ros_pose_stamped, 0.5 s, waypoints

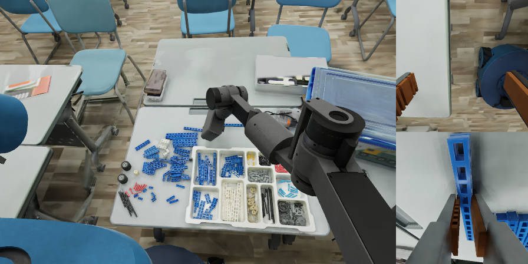R 566 -154 18, 21 38 -90, -97 21 -14, 8. L 305 434 224, -2 -3 -100, 7 -100 2, 68. Camera 79 -212 749, 54 10 -84, 7 -100 -7
right_pose: {position: {x: 0.5658, y: -0.1543, z: 0.0182}, orientation: {x: -0.623, y: 0.749, z: 0.083, w: 0.209}}
right_gripper: {position: 0.0080}
left_pose: {position: {x: 0.3053, y: 0.4341, z: 0.2245}, orientation: {x: 0.999, y: 0.032, z: -0.010, w: 0.013}}
left_gripper: {position: 0.0680}

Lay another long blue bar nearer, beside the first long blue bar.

right_pose: {position: {x: 0.5588, y: -0.1760, z: 0.0442}, orientation: {x: -0.625, y: 0.747, z: 0.085, w: 0.209}}
right_gripper: {position: 0.0034}
left_pose: {position: {x: 0.3051, y: 0.4338, z: 0.2244}, orientation: {x: 0.999, y: 0.032, z: -0.010, w: 0.013}}
